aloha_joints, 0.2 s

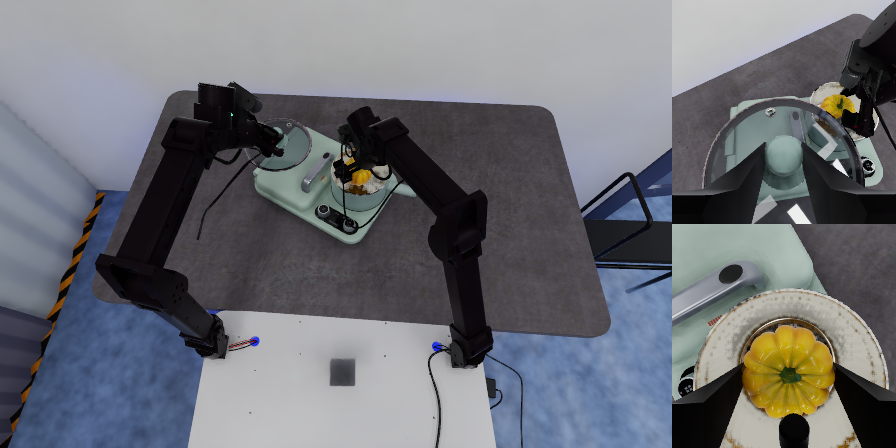R joints 31 126 120 -60 1 0, 454 -43 137, 33 19 -92, 50 -87 0, 78. L joints -10 93 100 -49 21 17, 421 153 309, 60 -48 -64, -62 -79 0, 30. Camera -124 -12 920, 46 3 -89, 3 -100 -1
[-0.178, 1.629, 1.745, -0.854, 0.371, 0.301, 0.35, 0.541, 2.204, 2.087, -1.041, 0.025, -0.004, 0.89]

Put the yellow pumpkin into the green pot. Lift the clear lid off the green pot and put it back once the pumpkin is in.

[-0.178, 1.629, 1.745, -0.854, 0.371, 0.301, 0.00, 0.539, 2.221, 2.065, -1.017, 0.026, -0.005, 0.43]
